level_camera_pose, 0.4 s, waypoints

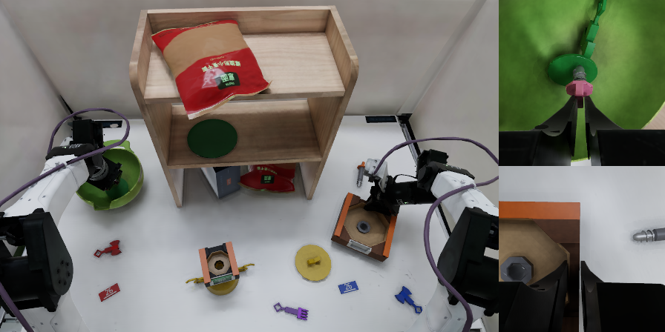R 347 779 405, -64 71 30, 43 0 90, 12. L -368 750 457, -29 87 40, 45 -24 86, 7. Camera 831, 1 83 56, 100 -2 0
R587695351436571530543500590012 L408687364471587540545476586007

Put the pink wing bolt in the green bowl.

R587695351436571530543500590000 L407690364468587538545478587000
